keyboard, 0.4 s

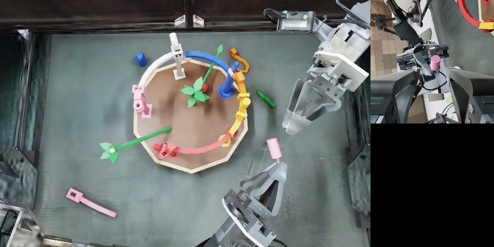R 156 432 95, -59 43 -68, 21 90 38, 34. L 146 465 28, 66 -13 74, 10 -96 -26, 5. Camera 718, -1 98 22, 100 1 0

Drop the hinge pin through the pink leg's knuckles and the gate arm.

R> a3 f2 s4 k1 L> r1 x5
